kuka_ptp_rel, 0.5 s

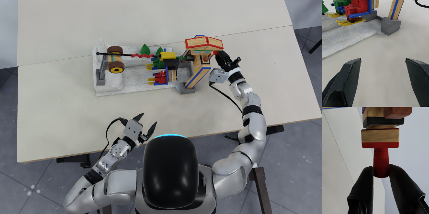R joints -55 -45 40 56 -12 -34 -10, 456 -196 112, 91 41 -6, 19 -28 94, 18. L joints 12 56 -16 -45 -39 14 4, 224 71 78, 76 -60 -27, -61 -79 3, 52. Camera -32 36 1013, 31 -1 -95, -4 -100 0

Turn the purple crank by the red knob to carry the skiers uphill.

R: PTP_REL {A1 7.09, A2 -3.18, A3 -0.26, A4 -12.02, A5 0.35, A6 5.95, A7 -2.29}
R: GRIP(4.4)
L: GRIP(52.7)
